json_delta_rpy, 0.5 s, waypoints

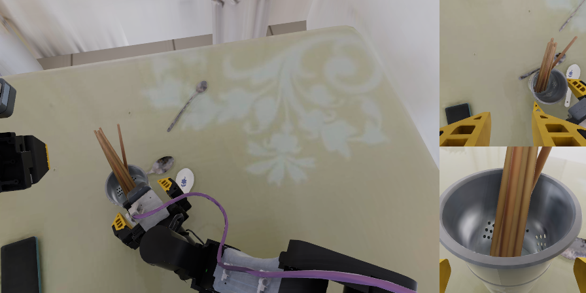R 265 165 72, 75 55 -36, 60 -80 2, 92. L 277 274 303, 45 -1 -89, 1 -100 2, 28. Camera 97 19 698, 40 -4 -92, -9 -100 0

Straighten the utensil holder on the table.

{"right": {"position": {"x": 20.5, "y": 18.1, "z": -9.0}, "rotation": {"roll": 0.7, "pitch": 0.7, "yaw": 1.7}, "grip": 1.00}, "left": {"position": {"x": -0.2, "y": 0.2, "z": -0.2}, "rotation": {"roll": 0.1, "pitch": 0.1, "yaw": 0.0}}}
